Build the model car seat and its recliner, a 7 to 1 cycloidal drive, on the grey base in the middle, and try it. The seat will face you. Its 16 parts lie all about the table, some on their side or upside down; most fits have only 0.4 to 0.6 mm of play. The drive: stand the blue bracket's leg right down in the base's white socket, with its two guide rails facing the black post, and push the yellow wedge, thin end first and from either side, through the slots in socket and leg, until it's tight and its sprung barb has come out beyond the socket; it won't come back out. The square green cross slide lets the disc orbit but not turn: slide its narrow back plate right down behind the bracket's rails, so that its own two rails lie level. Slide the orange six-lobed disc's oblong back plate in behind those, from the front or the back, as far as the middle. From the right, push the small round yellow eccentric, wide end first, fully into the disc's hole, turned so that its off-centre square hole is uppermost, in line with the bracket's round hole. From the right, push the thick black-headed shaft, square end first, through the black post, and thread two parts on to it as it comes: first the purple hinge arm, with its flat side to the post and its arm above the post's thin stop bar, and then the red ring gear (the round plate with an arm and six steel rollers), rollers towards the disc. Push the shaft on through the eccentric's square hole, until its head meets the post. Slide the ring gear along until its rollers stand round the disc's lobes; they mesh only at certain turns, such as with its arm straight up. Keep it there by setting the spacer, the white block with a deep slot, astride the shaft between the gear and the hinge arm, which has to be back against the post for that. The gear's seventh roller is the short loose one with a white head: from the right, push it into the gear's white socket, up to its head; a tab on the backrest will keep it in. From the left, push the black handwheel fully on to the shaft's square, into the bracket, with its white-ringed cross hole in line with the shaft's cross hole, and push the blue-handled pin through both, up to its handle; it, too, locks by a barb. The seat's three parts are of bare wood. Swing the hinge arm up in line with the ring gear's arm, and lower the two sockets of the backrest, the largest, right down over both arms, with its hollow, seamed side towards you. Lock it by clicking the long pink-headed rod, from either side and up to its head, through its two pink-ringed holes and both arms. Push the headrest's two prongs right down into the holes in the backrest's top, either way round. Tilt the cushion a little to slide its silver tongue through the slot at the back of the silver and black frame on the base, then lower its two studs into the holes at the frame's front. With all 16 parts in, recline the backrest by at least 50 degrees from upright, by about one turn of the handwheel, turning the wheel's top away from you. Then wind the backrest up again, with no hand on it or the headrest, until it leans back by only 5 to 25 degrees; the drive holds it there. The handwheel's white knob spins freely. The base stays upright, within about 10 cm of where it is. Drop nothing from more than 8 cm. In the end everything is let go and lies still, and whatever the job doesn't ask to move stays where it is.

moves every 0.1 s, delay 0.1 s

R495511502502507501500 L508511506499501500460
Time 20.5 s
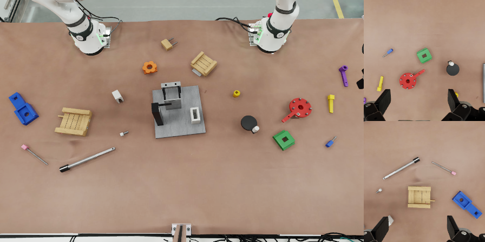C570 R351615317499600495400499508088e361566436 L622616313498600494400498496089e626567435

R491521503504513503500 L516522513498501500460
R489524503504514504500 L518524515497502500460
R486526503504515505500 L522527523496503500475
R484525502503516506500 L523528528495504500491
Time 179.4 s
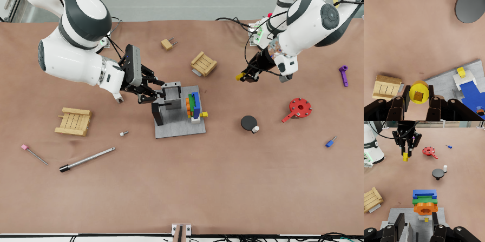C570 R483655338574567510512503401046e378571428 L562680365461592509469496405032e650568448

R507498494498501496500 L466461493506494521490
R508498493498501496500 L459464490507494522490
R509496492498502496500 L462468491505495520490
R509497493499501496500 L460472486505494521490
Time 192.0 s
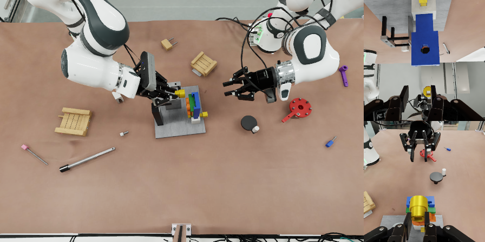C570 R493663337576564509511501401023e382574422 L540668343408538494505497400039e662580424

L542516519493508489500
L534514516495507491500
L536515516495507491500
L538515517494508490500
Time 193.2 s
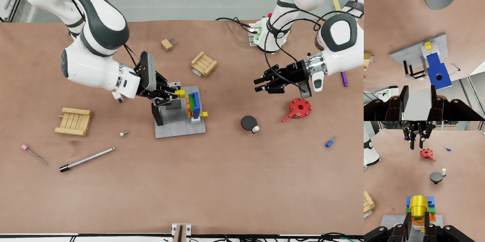C570 R493663337576564509511501401023e382574422 L573677351418557497486475404039e665575447

L543518518494511489500
L535515516496509491500
L536515516496510491500
L538516517495511491500
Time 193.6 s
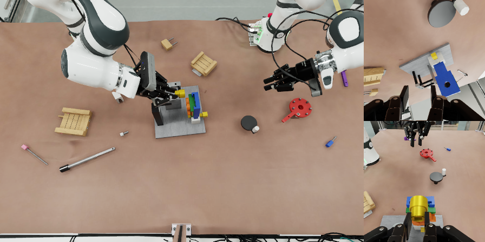C570 R493663337576564509511501401023e382574422 L584680354423564498477470408039e664574453

L543517518494512490500
L535514516496509492500
L536513517496510492500
L538514518496511491500
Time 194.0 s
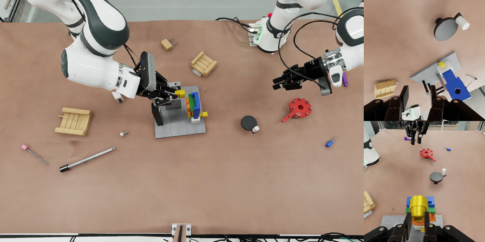C570 R493663337576564509511501401023e382574422 L596683356428570499467466412039e664573457

L543515519496512491500e489495512
L535512516497510493500e489495509
L537513517497510492500
L540515518497511490500
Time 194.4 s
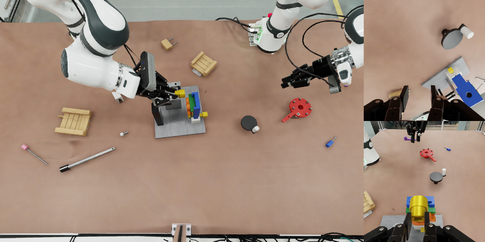C570 R493663337576564509511501401023e382574422 L607686359433574500458462417039e664573462

L545517519497513489500
L536514517499511492500
L538514517499511492500
L542514517499512491500
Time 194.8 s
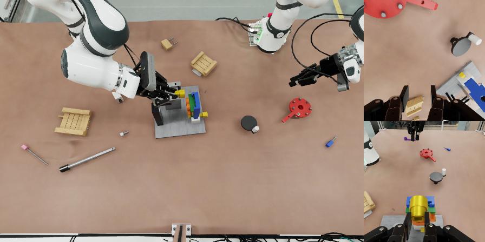C570 R493663337576564509511501401023e382574422 L617689362439579501448461424039e662573465

L548516517498513490500
L540512515499511492500
L542512515500511492500
L545512516500512491500
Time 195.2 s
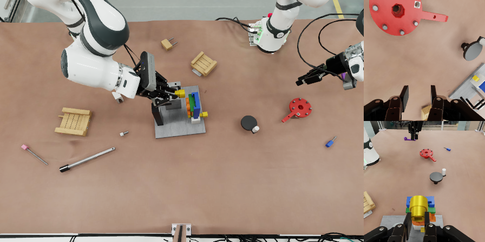C570 R493663337576564509511501401023e382574422 L628692365445584502439462431039e662573467

L551514517499513490500
L542511515500511492500e487493492
L543511515501511492500e487493490
L546513517501512491500
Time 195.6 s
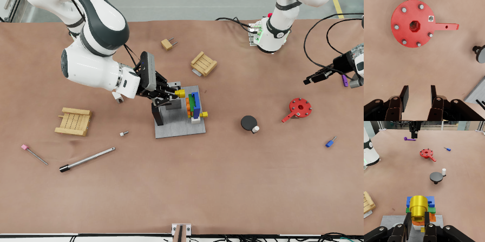C570 R493663337576564509511501401023e382574422 L639695368451587503430463439039e661572468

L552515518501514490500
L543512516502511492500
L544511516502511492500
L546511517502512491500
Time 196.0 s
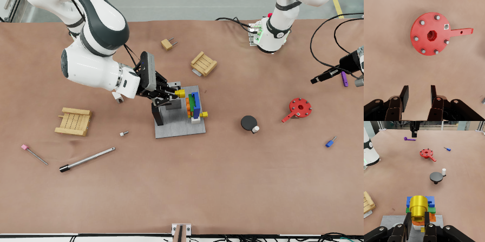C570 R493663337576564509511501401023e382574422 L650698370458591504422466447039e659572467

L552512519502514490500
L543510516503511492500
L545510516503511492500
L548511517503513491500
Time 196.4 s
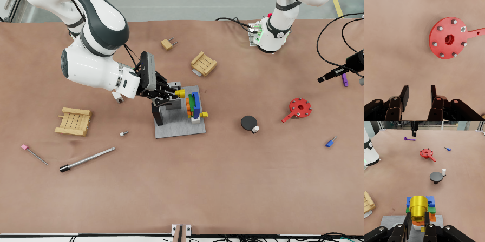C570 R493663337576564509511501401023e382574422 L661701373465593506415471456039e658571466

L553512518502514490500
L543510514502511492500
L544510513502511492500e487494476
L546511512502513491500e487493472
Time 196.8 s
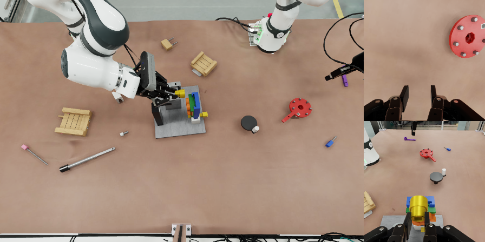C570 R493663337576564509511501401023e382574422 L672704377471595508409475466039e657570463

L552513514503514489500
L544510512504512490500
R495506500 L545510512504512490500
R490512500 L548509513504513489500
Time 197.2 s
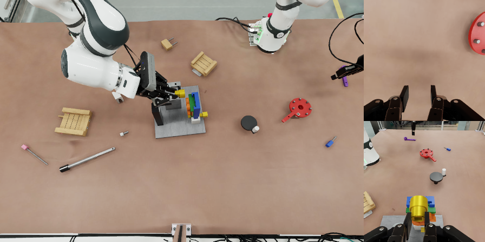C570 R493663337576564509511501401023e382574422 L683707380477597509405480476039e656570459

R486517500 L554510514504514489500
R488515499 L544506512504511491500
R493524499497499500490 L544506512503512492500
R498533499496499500490 L546506512503513491500
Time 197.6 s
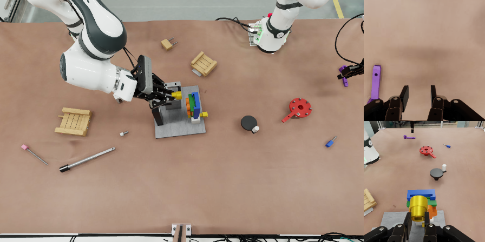C570 R490667337576565509510503401023e381574422 L695711383486598512402488487039e657570454

R501544499496499500490 L551508513503514491500
R503540497496499500490 L540506510502511494500
R506542495497499500490 L534508506502509496500
R509539493497499500490 L529510504501508498500
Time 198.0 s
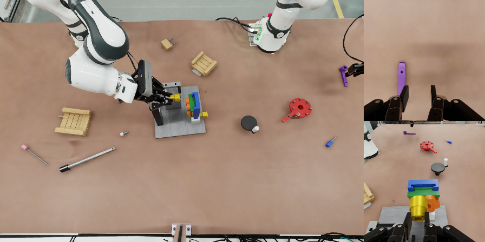C570 R488676339576565509510502401023e382575420 L707713388497599516400497498039e659571453

R510537492497499500490 L527512503500507498500
R511534493497499500490 L524513501500506499500
R511528492497499499490 L521512501500505500500
R512523492497499499490 L515512500500504500500
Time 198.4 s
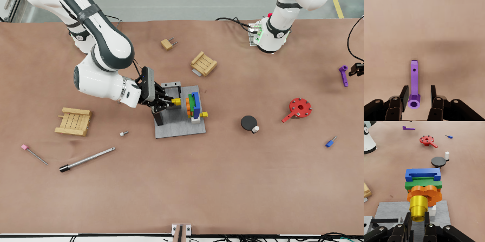C570 R489685339575565508510502401023e384578416 L714716390501599517400501504039e663573454

R513518491497499499490 L511512498
R514516491497500499490 L509511498
R515514490497500499490 L508511499
R516515490496499499490 L508511499
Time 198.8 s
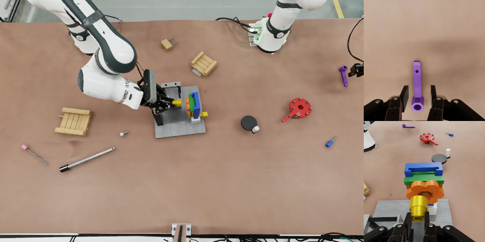C570 R489689340575565508510502400023e385579414 L715718390501599516400500507039e666575455

R516515490496499499490 L509511499
R516515490497499499490 L508510499
R514512489497499499490 L508508498
R513510489497499499490 L508506497
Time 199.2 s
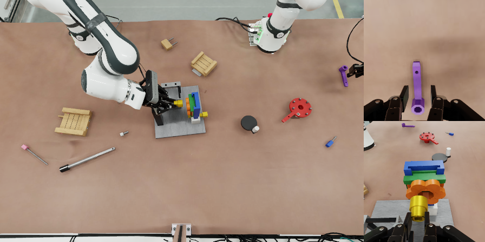C570 R491691340575565508510501400023e385580414 L715720391501599516400500509039e668576455

R512508488497499499490 L508504497
R512507489497499499490 L508504497
R511507489497499499490 L508503498
R511507489497499499490 L507503498
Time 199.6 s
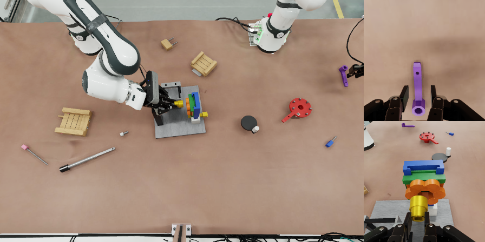C570 R491692340575565508510501400023e386581413 L716721391502599516400500508039e669576455

R510508491 L504503499
R507507493 L502502500
R504504495
R500500497 L500499502
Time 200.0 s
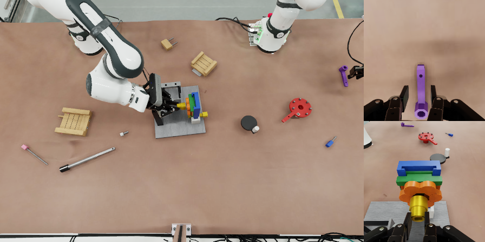C570 R494694338576565507511499401023e387583411 L717722390502599516400500507039e671578456

R498497499 L500498502
R497496501 L500498502
R498497503 L500498501
R498497503 L500498501
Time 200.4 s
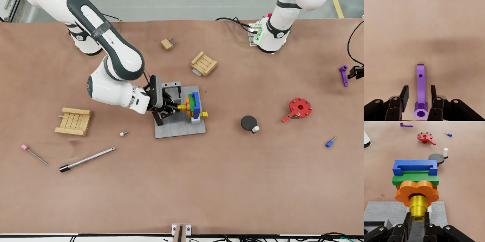C570 R494694336576565507510498401023e388584410 L717722390501599516400500507039e672578456

R498497503 L500498501
R497497503 L500498501
R497497503 L500498501
R497497503 L500498501
R497497503 L500498501
R497498504 L500498501
R497500504 L500498502
R497501504 L501498502
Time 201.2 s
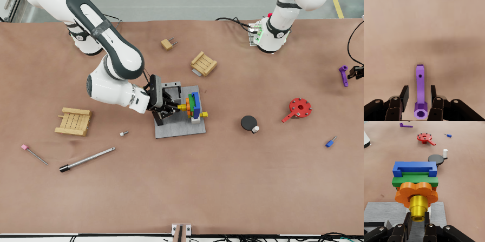C570 R494693336576564507510498401023e388584410 L717722390501599516400500507039e672578456

R498502504 L501498502
R499501503 L501498502
L500499502
hold
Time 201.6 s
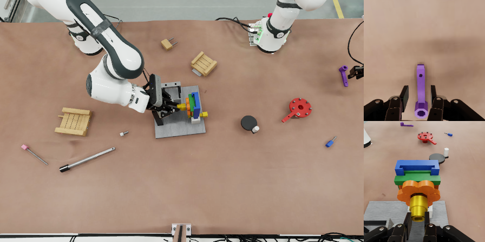C570 R494694337576565507510498401023e387583411 L718722390502599517400500507039e671578456

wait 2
L498501501
L498501501
R500501499501500499490 L498501501
R501502499502500498490
R501502499
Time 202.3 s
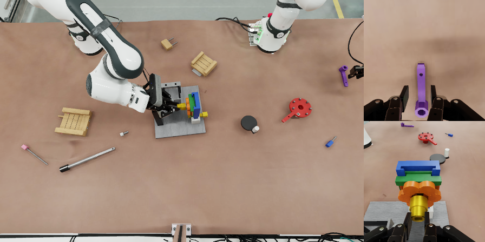C570 R494693338576564507511499401023e387583411 L718722390502599517400501508039e671578456

R501502498
R501503498
R501503498
R502503498
R502503498
R502503498
R503503499
R503503499
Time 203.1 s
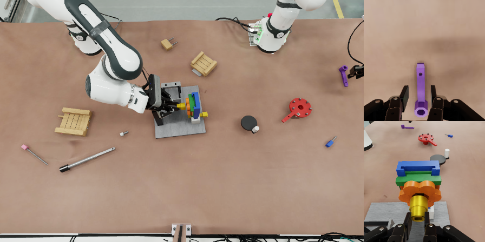C570 R494693338577564508510500401023e387583410 L717722390502599517400500507039e671578456

R503502499
R503501498
R503499497
R503498497
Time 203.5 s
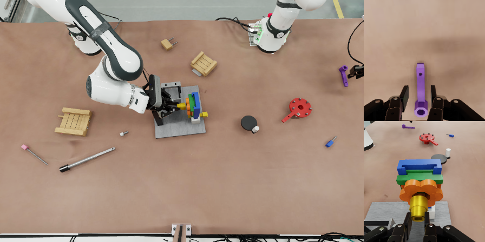C570 R494694338577563509511500401023e387584410 L717722390502599517400501507039e671578456

R502498497
R502499497
R501500498
hold
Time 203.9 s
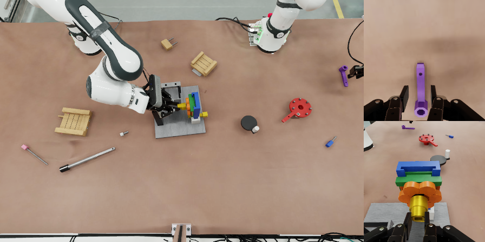C570 R494694338577563508511500401023e387584410 L717722390502599517400501507039e671578456

hold
hold
R500501499
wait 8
R501500501
R502500501
R503500501
R504500501
R504500501
R504500501
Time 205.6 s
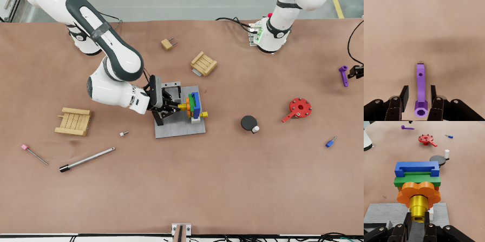C570 R495694337577563508511500401023e387584409 L717722390502599517400501507039e671578456

R504500501
R504501501
R505501501
R505500501
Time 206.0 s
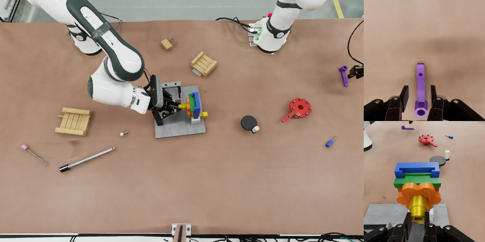C570 R496694337577563508511500401023e388584409 L717722390502599517400501507039e671578456

R505500501
R503500501
R502500501
hold
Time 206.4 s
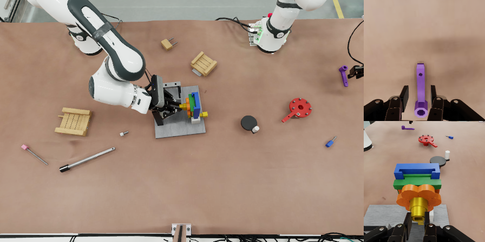C570 R496694337577563508511500401023e388585409 L717722390502599517400501507039e671578456

hold
hold
hold
hold
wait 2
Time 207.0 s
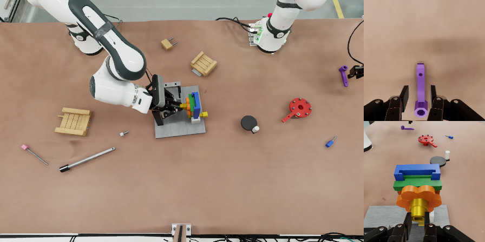C570 R497694338577563508510500401023e388585409 L717722390502599517400501507039e671578456

hold
R502500500
R505499501
R505499501
R507500501
R508500501
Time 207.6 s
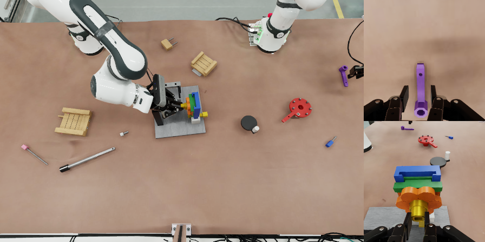C570 R498694338577563508510500401023e389585409 L717722390502599517400501507039e671578456

R508500501
R507500500
R505500500
R503500499
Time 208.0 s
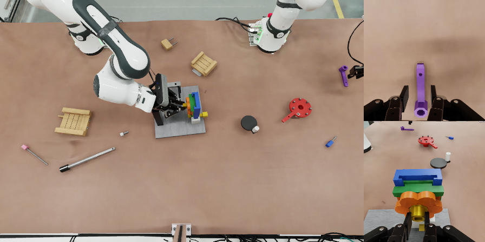C570 R500694339577563508510500401023e390585409 L717722390502599517400501507039e671578456

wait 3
R501500500
R500500500
R500500500500500500531
R500500500500500500531
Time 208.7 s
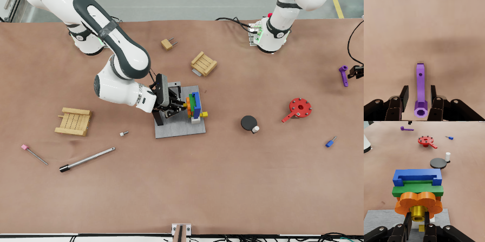C570 R501694338577563508510500401023e390585409 L717722390502599517400501507039e671578456

R500500500500500500530
R499501501500500500521
R498503502500500501508
R497503502
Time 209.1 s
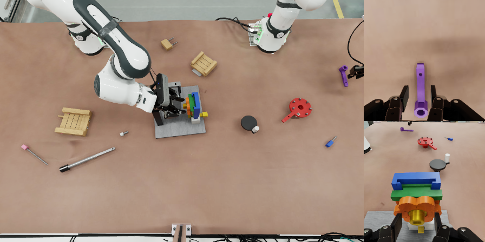C570 R501693338578563508510500401053e390585409 L717722390502599517400501507039e671578456

R497503502
R498502501
R498501502
R498501502
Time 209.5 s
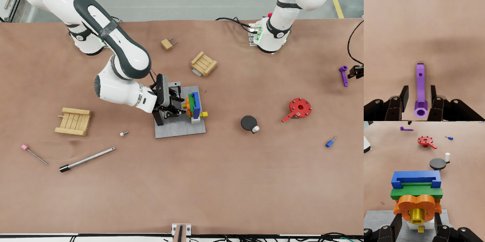C570 R501694338577563508510500400054e390586409 L717722390502599517400501507039e671578456

R498500502
R498500502
R486488500
R473476498499499501500
R462456494499498503494
R454439494499497504494
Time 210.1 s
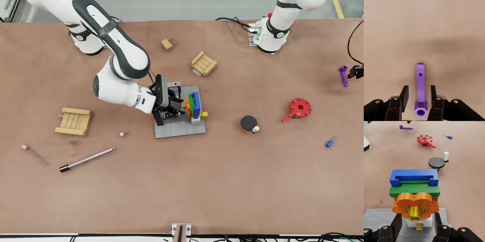C570 R499692336576564507510499401054e389585410 L717722390502599517400501507039e671578456

R447432492499497505494
R443433492499496505500
R443450493500496505500
R445467493500497505500
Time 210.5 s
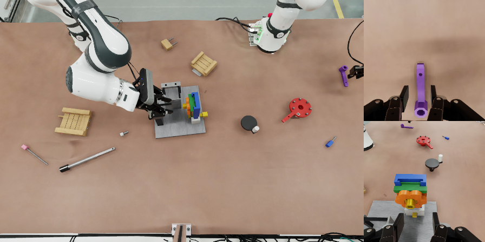C570 R486675330573568507513497401048e383578416 L717722390502599517400501507039e671578456

R448479492501497504500
R463489497501497503500
R464490496501497502500
R463489494500497502500
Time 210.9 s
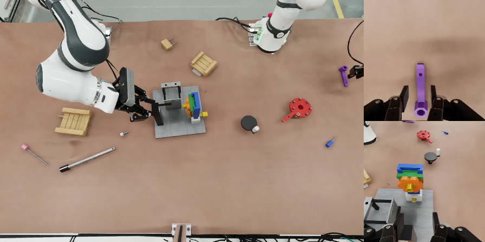C570 R472670325569572508514497401048e378575419 L717722390502599517400500507039e671578456

R458486490500496503500
R467484493500496501500
R466483491500496501500
R464484489499496501500
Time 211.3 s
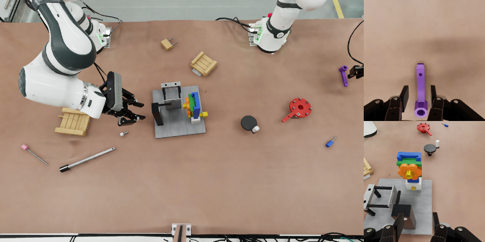C570 R461670321566574509515498401048e376575419 L717722390502599517400500507039e671578456

R459485487499495502500
R468486491499495501500
R467487490499495501500
R465488488499494501500
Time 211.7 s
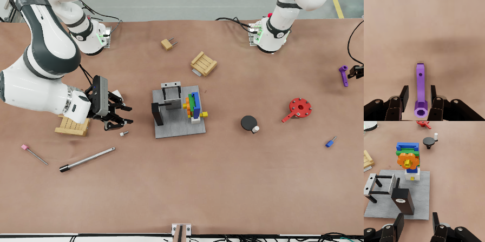C570 R451668317563577509516498401048e373574418 L717722390502599517400500507039e671578456

R460489485498494501500
R469490488499495500500
R468492486499495500500
R466493485499494501500
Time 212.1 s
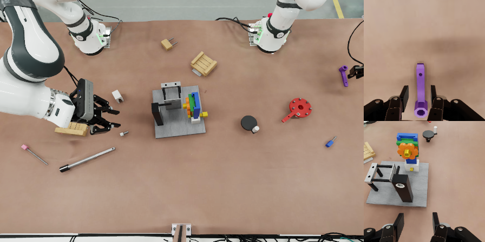C570 R440667313561579509518498402048e371575417 L717722390502599517400500507039e671578456

R462494482499493501500
R471495485499494500500
R470496483500494500500
R468497482500494501500
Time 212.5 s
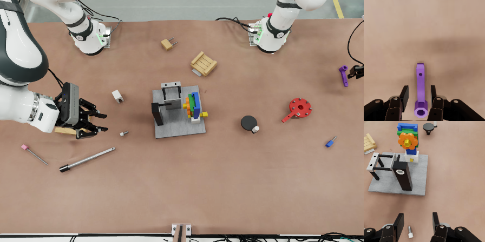C570 R429666309558581509520497402048e369575416 L717722390502599517400500507039e671578456

R462496479499494501500
R471496483499494500500
R469496483499494500500
R467496482500494501500
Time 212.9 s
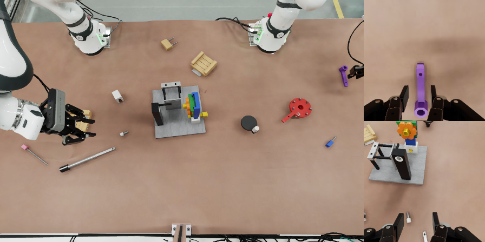C570 R419667304555583510521497402048e367577412 L717722390502599517400500507039e671578456

R462496480500493501500
R471496484500494500500
R470497482499494500500
R467498481499494501500
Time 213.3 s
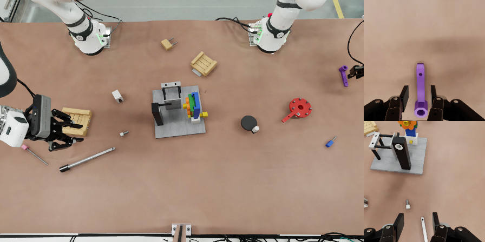C570 R408667299552585510523498403048e365580409 L717722390502599517400500507039e671578456

R462498480499493501500
R471497484500494500500
R469499483500494500500
R467501482499493501500
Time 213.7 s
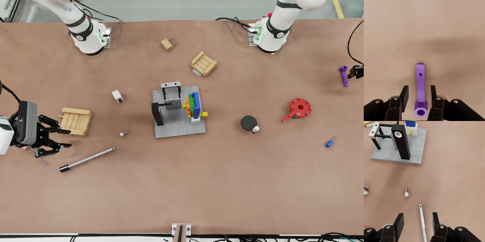C570 R398667294549586510524498403048e363583405 L717722390502599517400500507039e671578456

R462503480499493502500
R471501484499494500500
R470503484500494500500
R467506483500493501500
